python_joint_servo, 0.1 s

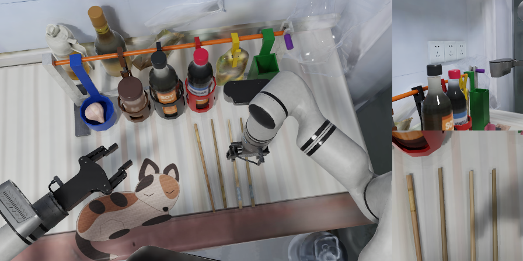R joints 86 89 -134 -62 87 90 41, 364 -68 75, 0 1 -100, 31 -95 -1, 54. L joints 48 -109 77 124 61 63 266, 269 194 208, 81 -57 -13, -58 -81 -4, 39. Camera 137 6 892, 31 7 -95, 21 -98 0
right.servo_j([1.508, 1.558, -2.336, -1.079, 1.523, 1.574, 0.723])
right.gripper.move(0.054)
left.servo_j([0.846, -1.909, 1.352, 2.167, 1.072, 1.104, 4.635])
left.gripper.move(0.039)

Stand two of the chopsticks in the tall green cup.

right.servo_j([1.512, 1.588, -2.344, -1.016, 1.514, 1.555, 0.684])
left.servo_j([0.846, -1.909, 1.352, 2.167, 1.072, 1.104, 4.636])
left.gripper.move(0.040)
